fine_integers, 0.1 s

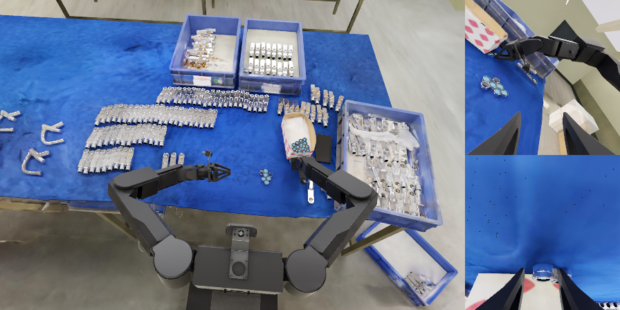R 583 -289 19, 46 8 -89, -17 99 0, 35. L 431 67 166, 10 -99 -1, -70 -8 71, 44. Camera -111 19 1220, 52 3 -86, 7 -100 1
58324,-28862,1869,-2248,26520,545,3513,43134,6740,16647,15341,-5483,6908,4365

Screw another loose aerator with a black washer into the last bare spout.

58321,-27041,1045,-2660,26574,780,3582,43153,6744,16672,15332,-5484,6918,4428
